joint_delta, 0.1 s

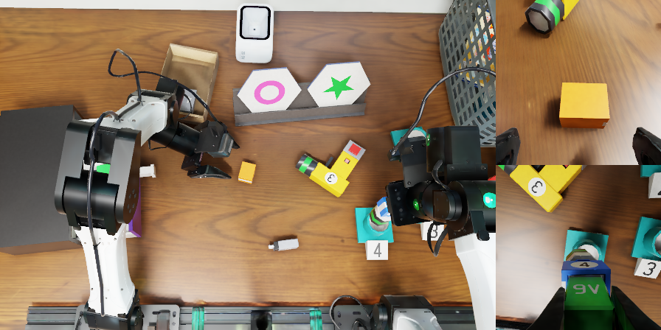R joints 0 62 63 -74 -1 -8, 208 -243 205, 29 2 -96, 17 -98 3, 27. L joints -9 125 77 -50 57 99, 331 60 48, -21 -81 -55, -97 24 1, 71. Camera 26 34 900, 33 -2 -94, 0 -100 2

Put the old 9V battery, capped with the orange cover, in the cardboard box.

R483475457527494481473 L500500500500500500501
